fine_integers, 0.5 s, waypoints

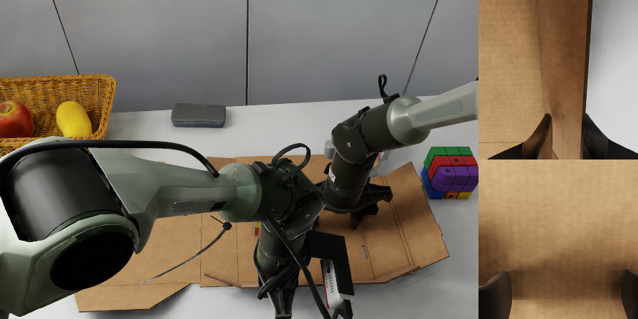R 334 -142 16, 7 1 -100, 1 -100 -1, 69. L 205 -25 39, 2 4 -100, -100 2 -2, 19. Camera -85 41 652, 66 -3 -75, -5 -100 0
33353,-14241,1574,-31329,-163,-1167,6852,20484,-2466,3929,-21666,22159,123,1944

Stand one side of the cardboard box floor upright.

32949,-14352,820,-31378,-19,-873,6940,22226,-3184,5163,-21938,22107,-300,0
